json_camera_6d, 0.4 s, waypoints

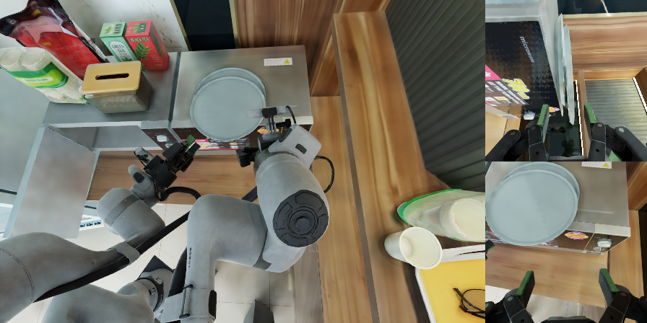R 61 -46 584, -3 -34 94, 99 -17 -3, 85. L -159 -60 722, 64 -74 20, -8 -32 -94, 48. Camera 956, -8 -33 -94
{"right": {"position": [0.061, -0.046, 0.584], "rotation": [-0.166, -0.925, -0.343, 0.986, -0.166, -0.029], "gripper": 0.085}, "left": {"position": [-0.159, -0.060, 0.722], "rotation": [-0.763, -0.588, 0.268, -0.082, -0.324, -0.943], "gripper": 0.048}}

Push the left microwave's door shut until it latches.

{"right": {"position": [0.061, -0.046, 0.584], "rotation": [-0.166, -0.924, -0.344, 0.986, -0.166, -0.030], "gripper": 0.086}, "left": {"position": [-0.160, -0.060, 0.720], "rotation": [-0.762, -0.590, 0.268, -0.081, -0.324, -0.943], "gripper": 0.046}}
